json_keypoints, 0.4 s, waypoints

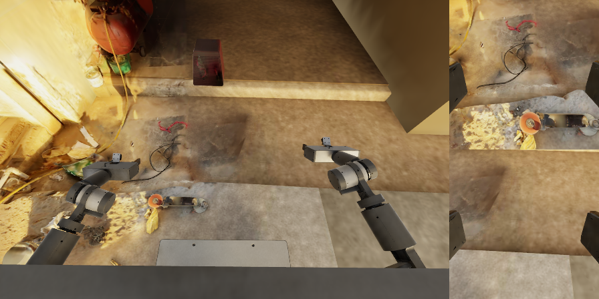R 613 -386 543, 72 0 -70, 0 -100 0, 86. L 560 414 502, 73 4 -68, 2 -100 -4, 86. Base. Camera 150 -2 1213, 56 0 -83, 1 -100 0
{"right": {"points": [527.0, -386.0, 627.0, 613.2, -333.3, 543.3, 613.1, -439.3, 543.5]}, "left": {"points": [472.7, 409.4, 584.1, 561.2, 361.4, 499.9, 559.3, 467.3, 504.2]}, "base": [0.0, 0.0, 0.000]}

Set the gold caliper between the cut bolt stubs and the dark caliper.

{"right": {"points": [527.0, -386.0, 528.9, 613.1, -333.3, 445.1, 613.1, -439.3, 445.5]}, "left": {"points": [472.7, 409.5, 485.9, 561.2, 361.4, 401.9, 559.3, 467.3, 406.1]}}
